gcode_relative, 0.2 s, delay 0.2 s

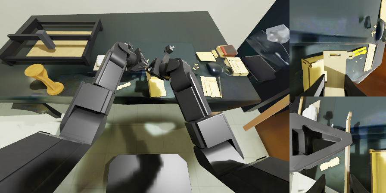R 609 -2 129, 53 60 -60, 10 -75 -65, 29. L 664 16 106, 22 -70 -68, 8 -68 73, 24. Base. Camera 213 29 546, 52 -1 -86, -2 -100 0

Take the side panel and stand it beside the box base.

T1 G91 G1 X-2.8 Y6.0 Z-8.9 A-0.2 B1.0 C0.7 S29.8
T2 G91 G1 X1.9 Y0.0 Z2.9 A0.0 B-0.3 C0.0 S12.9
